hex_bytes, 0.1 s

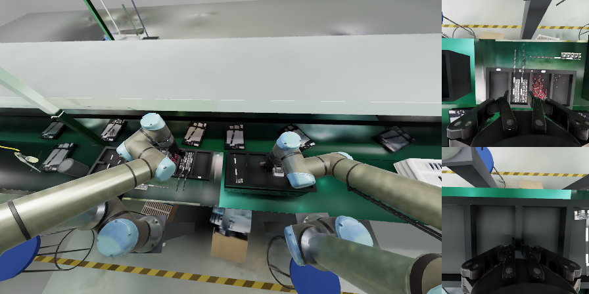R 233 740 262, 0 100 1, -100 0 8, 15. L -279 695 333, 0 100 0, -100 0 8, 49. Camera 916, -4 87 49, 100 5 0

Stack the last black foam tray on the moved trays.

800821870800800800FF1800800800800800800718
